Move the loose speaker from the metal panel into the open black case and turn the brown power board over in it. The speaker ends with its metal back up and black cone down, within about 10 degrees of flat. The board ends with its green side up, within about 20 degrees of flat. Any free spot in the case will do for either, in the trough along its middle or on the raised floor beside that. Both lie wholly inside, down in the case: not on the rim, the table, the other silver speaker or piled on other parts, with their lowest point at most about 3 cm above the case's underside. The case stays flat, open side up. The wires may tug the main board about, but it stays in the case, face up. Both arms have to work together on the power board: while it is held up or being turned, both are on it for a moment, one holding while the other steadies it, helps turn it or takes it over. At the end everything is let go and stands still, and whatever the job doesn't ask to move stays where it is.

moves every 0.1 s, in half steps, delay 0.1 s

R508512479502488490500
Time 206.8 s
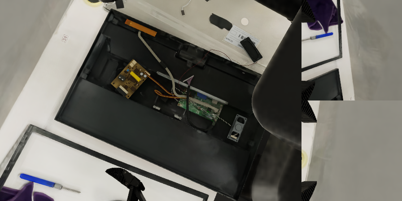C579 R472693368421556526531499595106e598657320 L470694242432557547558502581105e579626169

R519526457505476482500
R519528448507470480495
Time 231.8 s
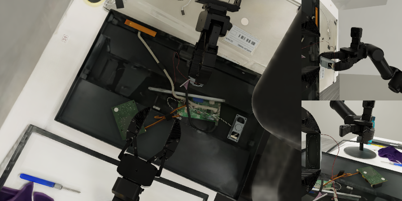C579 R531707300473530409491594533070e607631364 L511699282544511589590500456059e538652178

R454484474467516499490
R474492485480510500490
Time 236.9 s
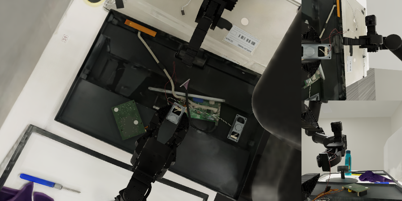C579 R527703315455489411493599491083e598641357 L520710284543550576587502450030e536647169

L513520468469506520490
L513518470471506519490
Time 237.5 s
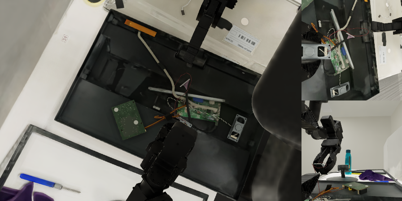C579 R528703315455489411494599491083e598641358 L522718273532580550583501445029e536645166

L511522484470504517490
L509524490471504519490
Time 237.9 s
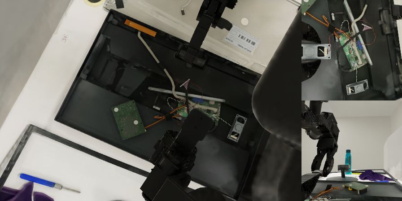C579 R528703315455489411494599491083e598641358 L523724268520593530582501443029e536649172

L509520501482502510490
L507518501486502508490
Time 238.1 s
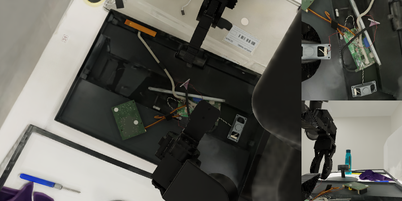C579 R528703315455489411494599491083e598641358 L524726268515597521582500442029e537651177

L497522497483500512490
L503522503485500511490
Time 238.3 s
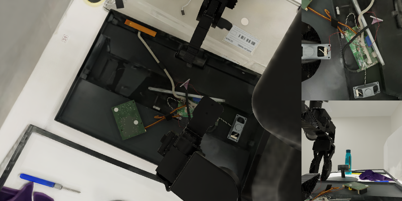C579 R528703315455489411494599491083e598641358 L524728267511598515581500442029e537653180

L501516502489500509490
L502514499491500504490
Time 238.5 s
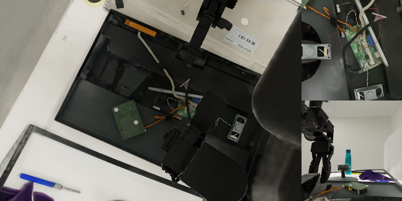C579 R528703315455489411494599491083e598641358 L524730267507599511581500442029e538654184

L500516500493500503490
L498516501493500505490
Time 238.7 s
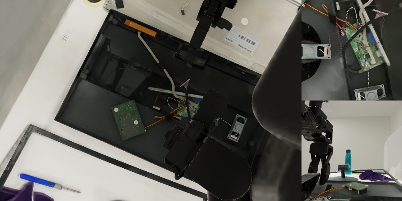C579 R528703315455489411494599491083e598641358 L524731267506600508581500442029e539655186

L500514500493500505490
L500508500
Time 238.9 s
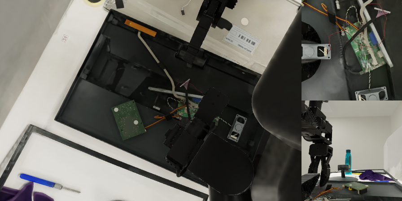C579 R528703315455489411494599491083e598641358 L524733267504600506581500442029e539655187

hold
hold
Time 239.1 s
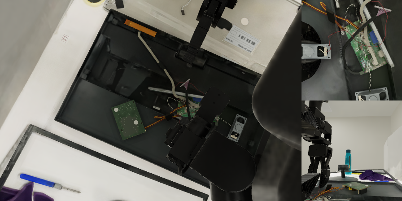C579 R528703315455489411494599491083e598641358 L524734267503600505581500442029e539655188

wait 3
L500500500500500500525
L500500500500500500525
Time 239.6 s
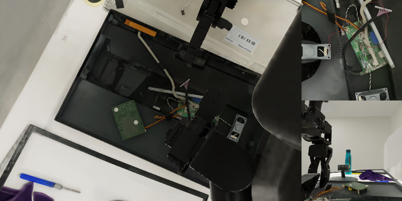C579 R528703315455489411494599491083e598641358 L524734267503600504581500442030e539655188

L497474497513500490522
L495446493526500480510
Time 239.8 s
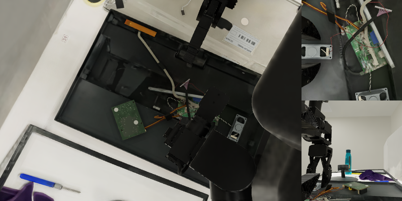C579 R528703315455489411494599491083e598641358 L525733267505600506581499442047e539655186

L484436487533498479518
L486440488533498479516
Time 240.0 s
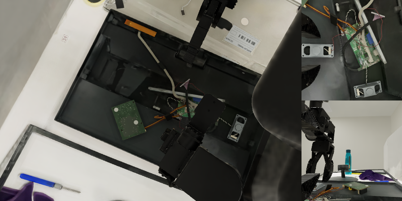C579 R528703315455489411494599491083e598641358 L524727267513598516581499442055e536652179

L484446483531498480530
L481450482531500480522
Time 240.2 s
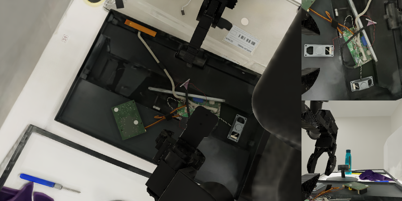C579 R528703315455489411494599491083e598641358 L524722266521594528581499442068e534648170

L480454478531500480533
L477454477531498480524
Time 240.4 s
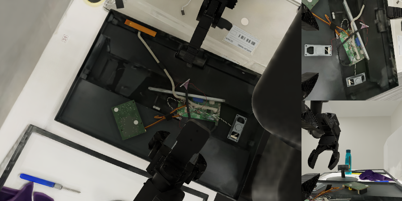C579 R528703315455489411494599491083e598641358 L523717265529588539581499441085e533642163

L482474484518498490516
L486496488503498501507
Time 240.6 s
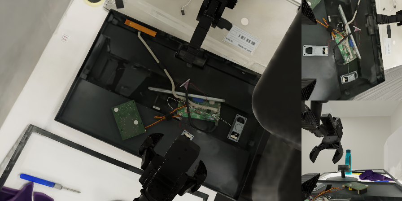C579 R528703315455489411494599491083e598641358 L521712263534581547581500442102e531638157

hold
hold
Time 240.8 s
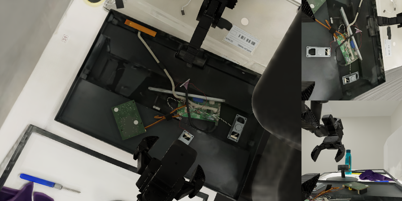C579 R528703315455489411494599491083e598641358 L520712262534581548581500442106e531637156

hold
hold
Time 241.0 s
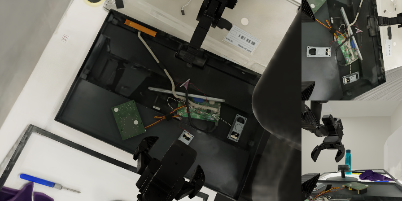C579 R528703315455489411494599491083e598641358 L520712262534581548582500442106e531637156

hold
hold
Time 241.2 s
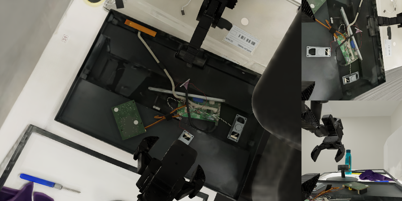C579 R528703315455489411494599491083e598641358 L520712262534581548582500442106e532637156

hold
hold
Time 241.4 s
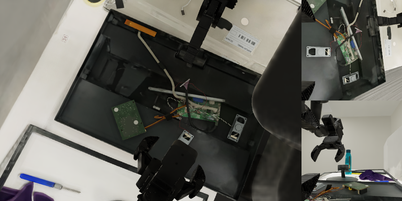C579 R528703315455489411494599491083e598641358 L520712262534581548582500442106e532637156

hold
hold
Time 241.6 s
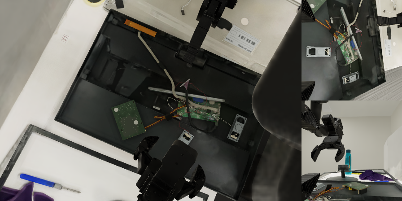C579 R528703315455489411494599491083e598641358 L520712262534581548582500442106e531637156

hold
hold
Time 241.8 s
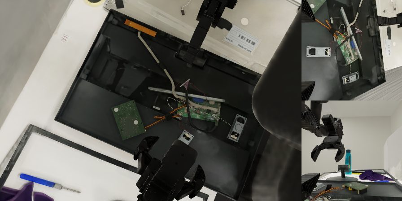C579 R528703315455489411494599491083e598641358 L520712262534581548582500442106e531637156

hold
hold
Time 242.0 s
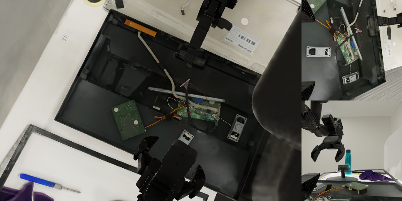C579 R528703315455489411494599491083e598641358 L520712262534581548582500442106e531637156

done
